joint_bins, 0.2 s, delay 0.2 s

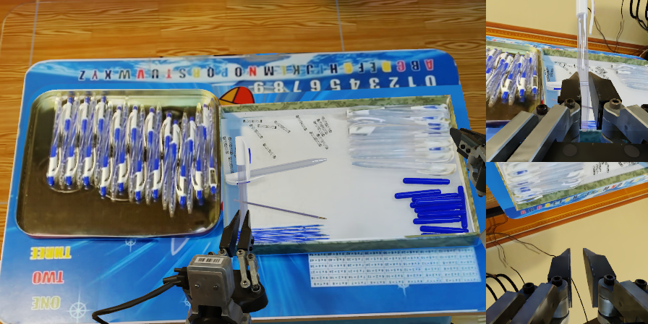R joints -51 20 4 112 -86 18 -16, 575 -270 161, 82 33 -47, -19 93 32, 13. L joints 38 -60 47 -107 -43 -14 -60, 508 -22 88, 97 -20 -14, -16 -96 23, 9. Camera 88 -18 916, 51 0 -86, -1 -100 0

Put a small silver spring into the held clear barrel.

146 134 118 124 104 148 135 30 139 120 119 130 140 120 117 0
